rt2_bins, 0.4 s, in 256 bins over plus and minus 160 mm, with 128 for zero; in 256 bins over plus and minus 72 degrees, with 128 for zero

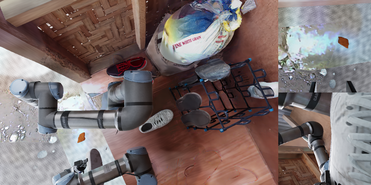R -320 31 36, 70 21 68, 69 -46 -56, 7. L -311 420 274, -15 -22 -96, -5 -97 23, 43. Camera 143 207 1368, 3 7 -100, 90 -43 0

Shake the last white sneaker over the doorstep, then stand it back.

0 128 128 128 129 128 129 254 128 128 128 128 128 128 128
